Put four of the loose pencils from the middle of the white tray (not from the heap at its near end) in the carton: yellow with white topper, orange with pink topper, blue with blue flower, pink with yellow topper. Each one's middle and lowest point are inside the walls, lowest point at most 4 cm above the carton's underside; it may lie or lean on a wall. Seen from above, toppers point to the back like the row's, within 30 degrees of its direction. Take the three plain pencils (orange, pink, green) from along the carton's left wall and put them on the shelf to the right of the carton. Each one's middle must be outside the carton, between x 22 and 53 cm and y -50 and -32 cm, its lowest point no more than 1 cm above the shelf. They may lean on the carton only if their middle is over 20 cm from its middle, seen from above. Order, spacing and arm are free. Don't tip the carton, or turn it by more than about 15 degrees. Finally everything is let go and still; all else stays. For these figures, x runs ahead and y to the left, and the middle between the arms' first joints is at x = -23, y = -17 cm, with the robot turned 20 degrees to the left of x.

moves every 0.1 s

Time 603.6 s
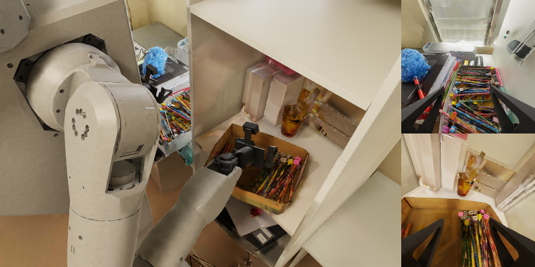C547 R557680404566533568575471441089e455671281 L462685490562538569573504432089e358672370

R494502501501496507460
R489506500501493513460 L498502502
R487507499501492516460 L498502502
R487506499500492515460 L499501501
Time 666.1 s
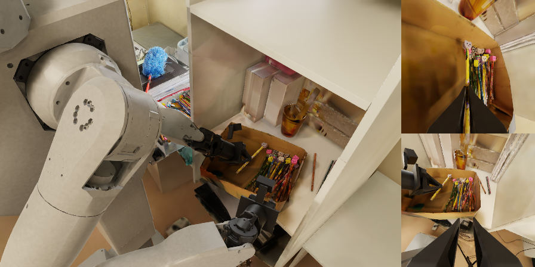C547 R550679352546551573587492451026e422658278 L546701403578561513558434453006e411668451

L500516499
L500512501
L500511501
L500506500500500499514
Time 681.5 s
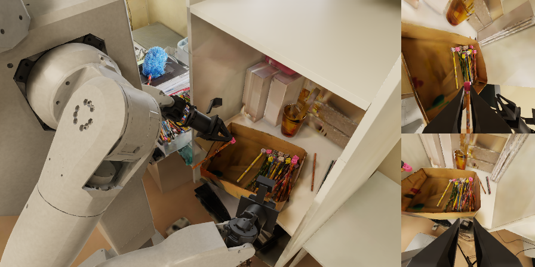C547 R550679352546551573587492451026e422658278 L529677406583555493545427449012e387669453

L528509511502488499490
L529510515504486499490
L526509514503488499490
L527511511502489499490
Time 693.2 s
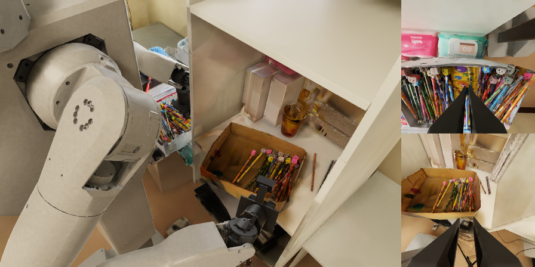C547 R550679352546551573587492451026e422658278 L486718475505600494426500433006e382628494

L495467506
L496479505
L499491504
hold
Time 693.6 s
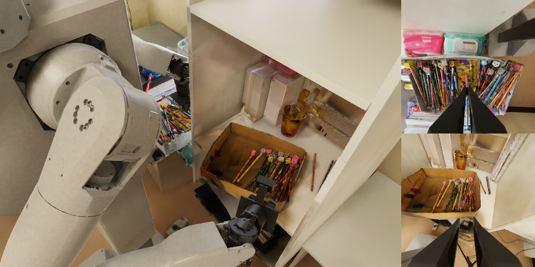C547 R550679352546551573587492451026e422658278 L486710477507600495426501433006e379623496

L499501499
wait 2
L489496489499506499495
L480491478499511497495
L478490478500511497495
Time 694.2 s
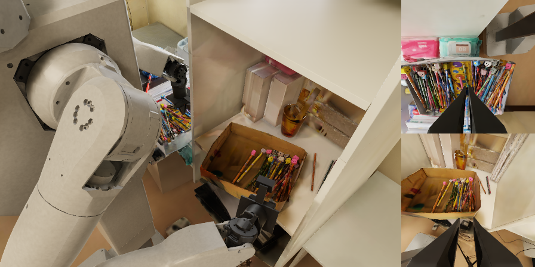C547 R550679352546551573587492451026e422658278 L481708471508599493420502439006e376622496

L479491480500510497495
L481490476499512496495
L481490474499513496495
L482490470499512496495e479500495
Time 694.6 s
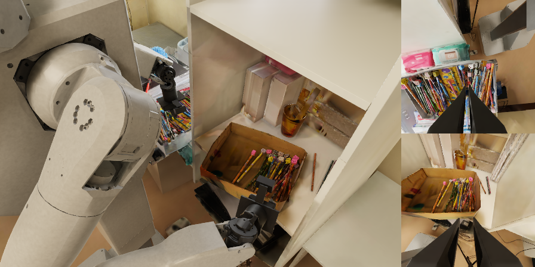C547 R550679352546551573587492451026e422658278 L474705461511599491412505453006e368619496

L485490470498512495495e480503493
L483493464497512496495
L486498476498507498495
L492497478498507497495
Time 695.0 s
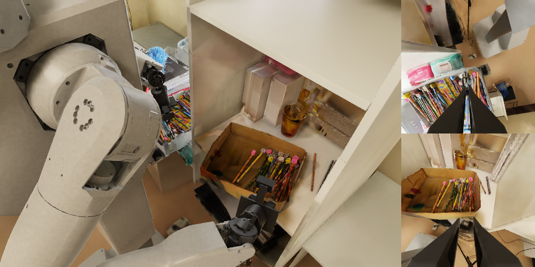C547 R550679352546551573587492451026e422658278 L469702449514598485406508466006e363620494

L496494471497509496495
L494494466497510496495
L496495473497507497495e495508495
L498497473497507497495e497512493
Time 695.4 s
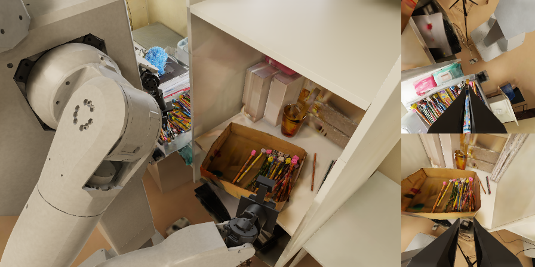C547 R550679352546551573587492451026e422658278 L468700439518597481404513475006e362622493

L499499467496508497495
L499499459495509497495
L501497470496506497495
L505498471496505497495
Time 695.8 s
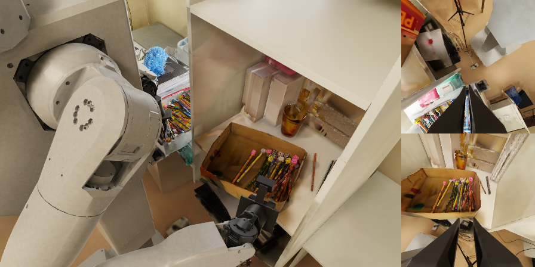C547 R550679352546551573587492451026e422658278 L468699426519595474402515484006e364626491

L508499468496505497495
L509500463495506497495
L507500472496505498495e509518492
L508500473497505498495e509519490
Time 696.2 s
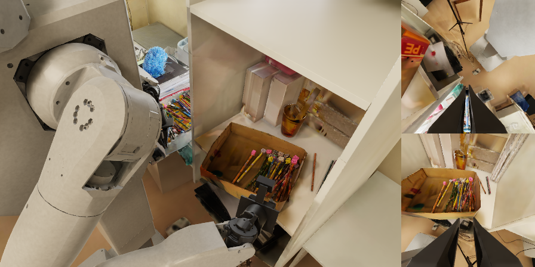C547 R550679352546551573587492451026e422658278 L471699415520593468402517489006e369632489

L509500468496505497495
L510500460495505497495
L509499472496504498495
L511498473497504498495
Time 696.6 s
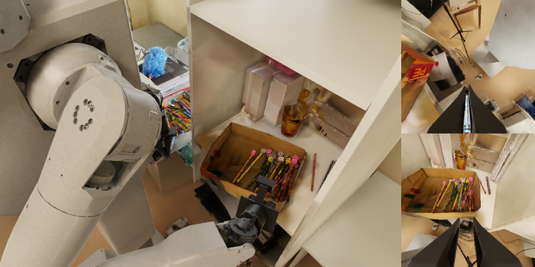C547 R550679352546551573587492451026e422658278 L475699403520590462402520494006e375639485

L514497471498505497495
L517497466498506496495
L512497473498504497495e517518488
L516494478501504496495e519517488
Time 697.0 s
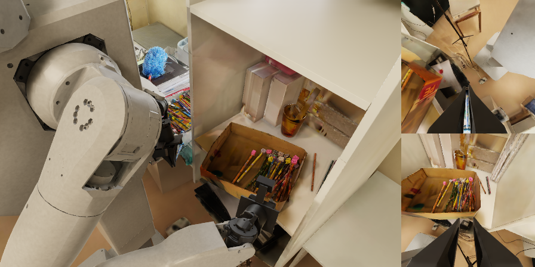C547 R550679352546551573587492451026e422658278 L480698393522589459403524500006e384644482

L519493476503504495495
L525489471503505494495
L520489479501504496495
L526484493507503494495
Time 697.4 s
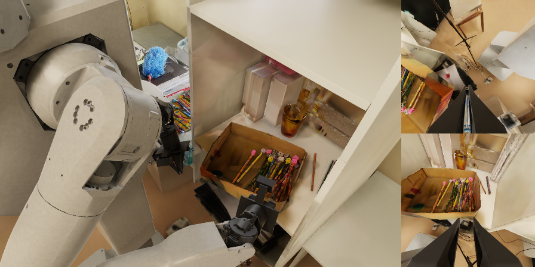C547 R550679352546551573587492451026e422658278 L487695384525589461405529506006e394649479

L534479502514502491495
L543475506516502488495e543499496
L543474502514503488495e539501493
L529483501509501491495
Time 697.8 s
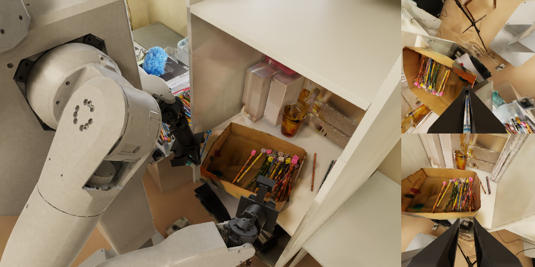C547 R550679352546551573587492451026e422658278 L502686387538590479410541515006e409648478

L523493495507504495495
L533495497509507493495
L538494497509507492495e527503488
L537498492505509493495e521509484
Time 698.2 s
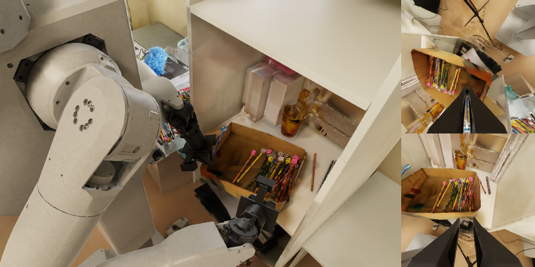C547 R550679352546551573587492451026e422658278 L515684386544589486416546527006e419647476

L533510488502510495495
L526519486502511497495
L527522497502507497495
L525525504501504498495
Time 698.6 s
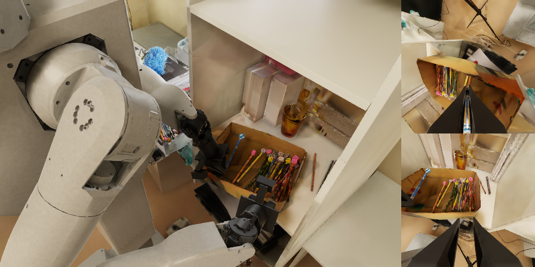C547 R550679352546551573587492451026e422658278 L525692383546587483422549538006e424650471

L516518505e498511489
L510516505e494513489
L506520503
L503522502
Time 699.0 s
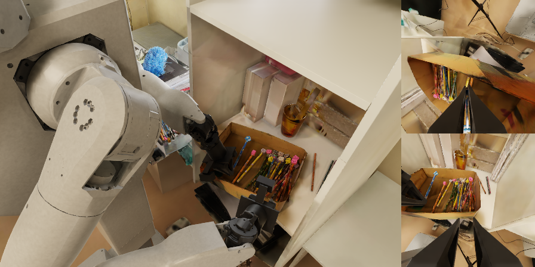C547 R550679352546551573587492451026e422658278 L530699385547587483422550539006e423653468

L503519504
L502513501
L502510500e495508492
L501505499500501500514e496507493
